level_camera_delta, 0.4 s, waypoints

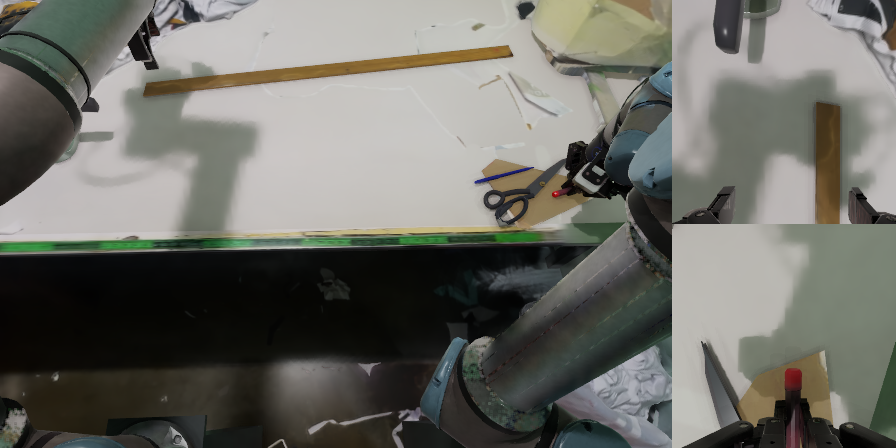R 513 754 437, 0 100 0, 30 0 -95, 13. L -357 611 664, 0 100 0, -14 0 99, 88. Camera 778, 1 91 42, 100 -1 0

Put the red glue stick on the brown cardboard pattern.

R500497500500500500516 L500500500
